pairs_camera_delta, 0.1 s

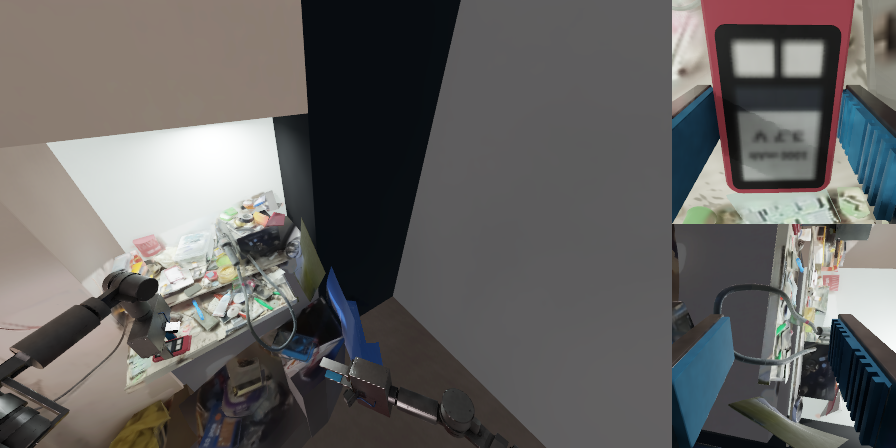R -20 385 606, -89 -6 46, -20 -84 -50, 44. L -520 382 715, -1 81 58, 36 54 -76, 51. Base. Camera 757, 0 -81 -58

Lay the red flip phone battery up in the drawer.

R: position x=+0 y=+0 z=+0 grip=+1 | L: position x=+0 y=+3 z=+2 rotation rx=+0.2 ry=+0.1 rz=+0.0 grip=-40
